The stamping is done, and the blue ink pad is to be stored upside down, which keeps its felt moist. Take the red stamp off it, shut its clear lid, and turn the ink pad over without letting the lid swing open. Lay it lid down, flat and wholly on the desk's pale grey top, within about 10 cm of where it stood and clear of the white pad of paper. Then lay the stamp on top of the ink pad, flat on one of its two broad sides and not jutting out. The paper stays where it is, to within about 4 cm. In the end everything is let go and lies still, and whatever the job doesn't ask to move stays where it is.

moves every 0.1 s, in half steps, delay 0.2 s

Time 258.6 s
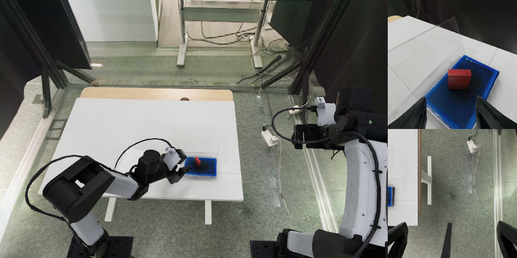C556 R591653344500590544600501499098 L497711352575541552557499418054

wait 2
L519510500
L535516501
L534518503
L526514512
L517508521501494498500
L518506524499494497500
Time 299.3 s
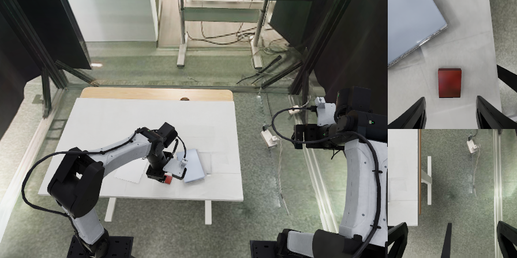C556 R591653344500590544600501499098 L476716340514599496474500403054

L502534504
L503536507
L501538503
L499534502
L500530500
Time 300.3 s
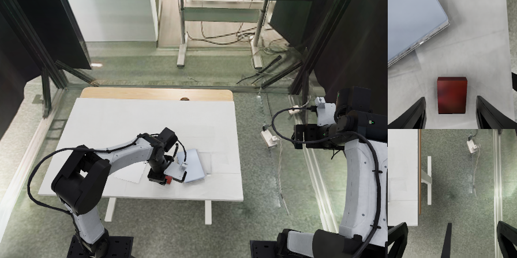C556 R591653344500590544600501499098 L476723340515599497474501403054

L498518499498502503495
L497518498495502504494
L497516498495500504494
L497516498495500504494
L498512499498500503494
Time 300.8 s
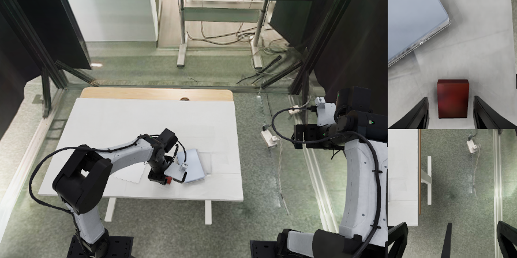C556 R591653344500590544600501499098 L476725340515599497474501403048

L499504502499500502494
L499500502500500500494
L501500503500500500494
L502500501500500500494
L501500503500500500494
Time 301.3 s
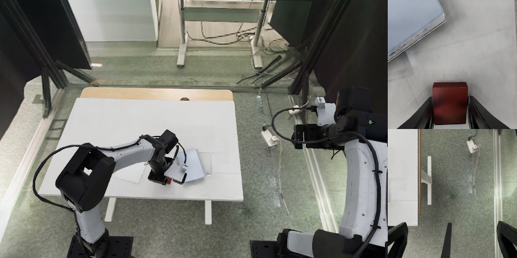C556 R591653344500590544600501499098 L476726340513599496474499404038

L499500502500500500494
L500500500500500500494
L500500500500500500495
L500500500500500500495
L500500500500500500507
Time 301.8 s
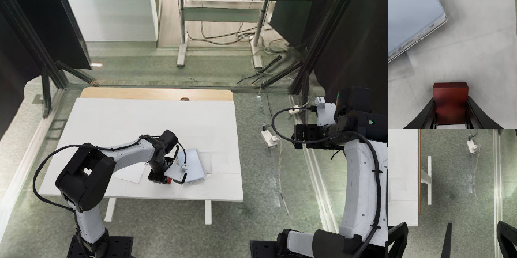C556 R591653344500590544600501499098 L476726340513599496474499404031

hold
hold
hold
L508474505
L517448511
L534438522500490500500
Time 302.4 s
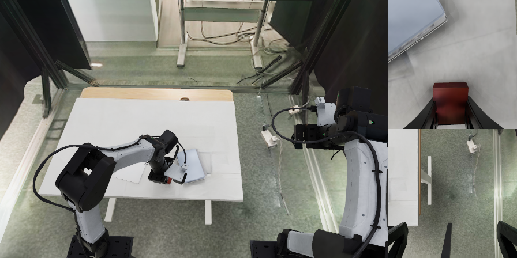C556 R591653344500590544600501499098 L476726340513599496474499404031

L543442526499482502500
L554466523496470502500
L561484523494462506500
L544494517494466506500
L542496520497464505500
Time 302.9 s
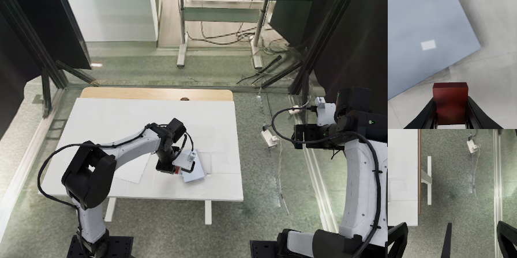C556 R591653344500590544600501499098 L483717347516599499478502402031

L536496521499466504500
L539494525501468503500
L528496519501474503500
L522500514501478503500
L517502514502482504500
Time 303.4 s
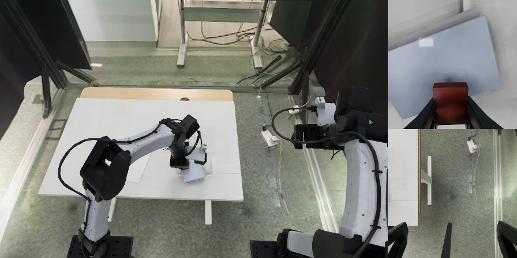C556 R591653344500590544600501499098 L494717352515599499497499400031

L520504513502484504500
L518502512502486504500
L512504510503490502500
L509506508503492502500
L509508508503494502500
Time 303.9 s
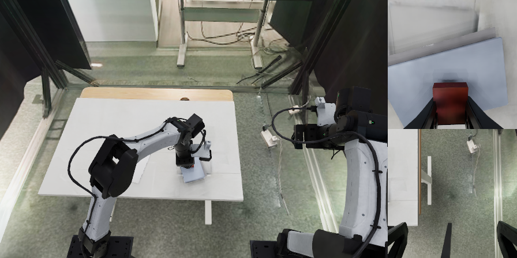C556 R591653344500590544600501499098 L498719354514599499505498400031

L509510508503496502500
L511508509504496501500
L510500511506496499500
L507500507504496501500
L507500507504496501500
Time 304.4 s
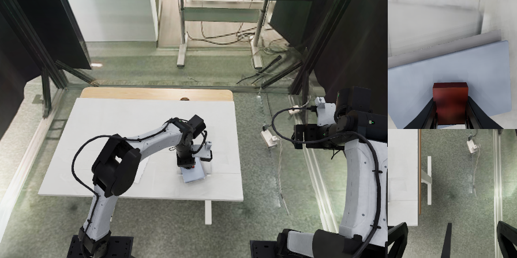C556 R591653344500590544600501499098 L498721354513599498507497400031

L507500507504496501500
L507502507
L506500506
L504500505
L502500504
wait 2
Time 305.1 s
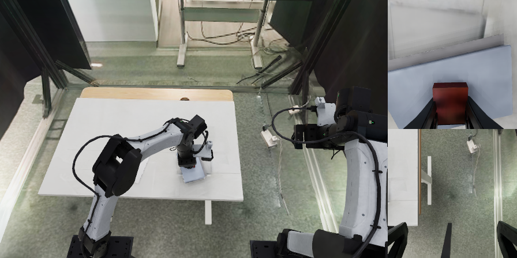C556 R591653344500590544600501499098 L499721354513599499509498400031

hold
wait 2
L500500500500500500518
L498500499500500500518
L498500499500500500511
hold
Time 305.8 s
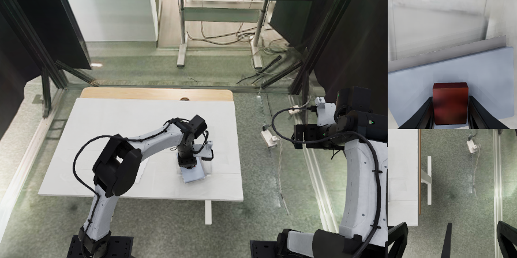C556 R591653344500590544600501499098 L499721355513599500509499400037

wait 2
L494468494500498500500
L493434493499494497500
L487400487501486496500
L483372482504478491500
L478366476506472487500
L474376474504470486500
